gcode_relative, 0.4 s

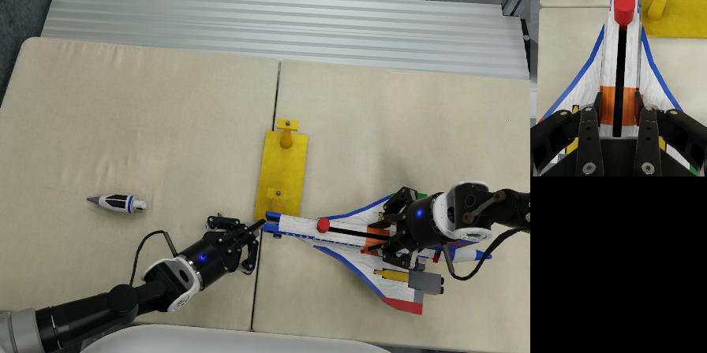R 359 -202 120, 2 46 -89, 100 -3 1, 37. L 381 6 72, 67 -65 -35, -70 -71 -3, 0. Camera 98 -28 962, 39 3 -92, 8 -100 0

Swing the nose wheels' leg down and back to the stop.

T1 G91 G1 X0.0 Y0.0 Z0.0 A0.0 B0.0 C0.0 S0.0
T2 G91 G1 X9.0 Y-22.7 Z-13.6 A-0.4 B0.2 C1.0 S0.0
